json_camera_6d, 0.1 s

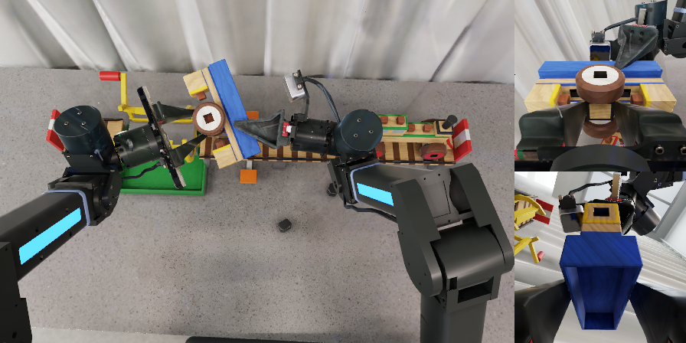R -26 -74 629, -99 -13 -2, 1 6 -100, 52. L -86 -81 627, 89 -36 27, 37 93 5, 31. Camera 845, -1 -33 -94
{"right": {"position": [-0.026, -0.074, 0.629], "rotation": [-0.134, 0.989, 0.056, 0.014, 0.059, -0.998], "gripper": 0.052}, "left": {"position": [-0.086, -0.081, 0.627], "rotation": [0.272, -0.055, -0.961, 0.366, 0.929, 0.050], "gripper": 0.031}}

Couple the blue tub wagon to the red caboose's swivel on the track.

{"right": {"position": [-0.044, -0.050, 0.626], "rotation": [-0.028, 0.998, 0.062, 0.042, 0.063, -0.997], "gripper": 0.011}, "left": {"position": [-0.071, -0.081, 0.624], "rotation": [0.254, 0.007, -0.967, 0.303, 0.949, 0.086], "gripper": 0.000}}
